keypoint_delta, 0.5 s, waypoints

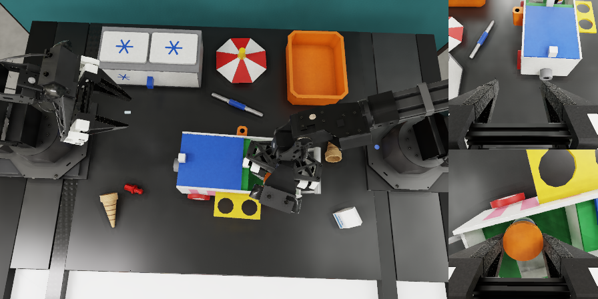R 118 687 113, -8 96 -25, -94 1 33, 42. L -186 560 223, 82 58 -3, -3 0 -100, 49. Camera 791, 1 97 26, 100 -1 0

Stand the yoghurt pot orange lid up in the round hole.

R501501500514500495486501505 L500500500500500495500500504
